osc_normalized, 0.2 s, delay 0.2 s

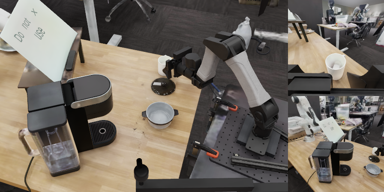R 495 -240 56, 87 -43 -23, -44 -90 0, 74. Camera 79 785 1050, 33 -59 -74, -87 -48 0

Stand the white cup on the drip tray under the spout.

[0.029, -0.013, -0.007, 0.000, 0.000, 0.000, -0.99]
